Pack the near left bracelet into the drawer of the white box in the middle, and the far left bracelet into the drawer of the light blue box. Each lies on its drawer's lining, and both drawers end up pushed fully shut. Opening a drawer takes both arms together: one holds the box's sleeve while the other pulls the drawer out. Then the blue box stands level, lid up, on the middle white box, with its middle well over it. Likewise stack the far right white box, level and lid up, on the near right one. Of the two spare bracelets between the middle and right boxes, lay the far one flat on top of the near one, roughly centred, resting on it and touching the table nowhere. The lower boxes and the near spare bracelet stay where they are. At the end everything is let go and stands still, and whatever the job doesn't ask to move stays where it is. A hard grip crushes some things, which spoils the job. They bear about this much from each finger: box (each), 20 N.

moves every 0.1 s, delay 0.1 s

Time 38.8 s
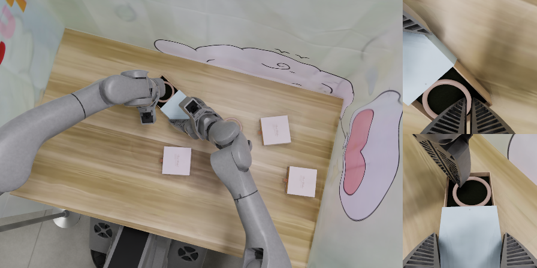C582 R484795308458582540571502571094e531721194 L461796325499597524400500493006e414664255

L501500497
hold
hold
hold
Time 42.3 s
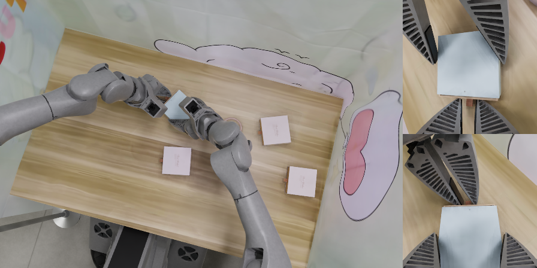C582 R484795308458582540571502571094e531721194 L472797320532594513434532432019e392666262

L503499500
L502499500
L502499500
L502499500
L502499500
L502499500
L502499500
L502499500
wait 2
R500500500500500500522 L497485504501502500500
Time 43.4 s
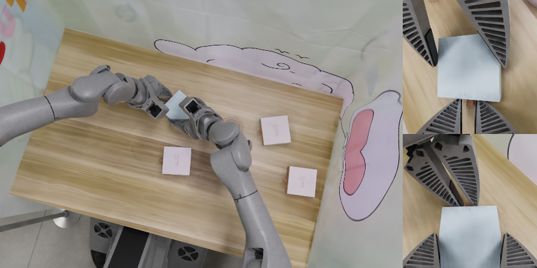C582 R484795308458582540571502571094e531721194 L473797319532594514434532432019e392666262

R500500500500500500522 L492471508501504501500
R501493499500500500513 L493476506504513504540
R503487497 L499488502507521506540
R505482497 L504496495508524507540
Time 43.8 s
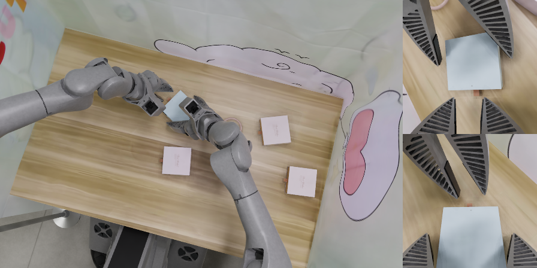C582 R485794307459582539571502571114e532720194 L473789321532594513425533442046e391661262

R506480498 L505499495508525507540
R515486494496498494500 L506500495507524507540
R524492491492496487500 L506501495508524507533
R534490493490495481500 L506502495508524507518e513502497
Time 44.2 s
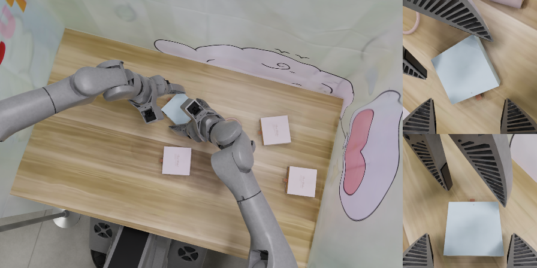C582 R488791303463586534569502572115e534716196 L476788318528595513408530475104e398660261

R537488494489494479500 L506502495508524507507e514503497
R538484496489494479500 L503506493507524507500
R538483498490494479500 L504505492507524507500
R539483498490493479500 L505502494508524507500
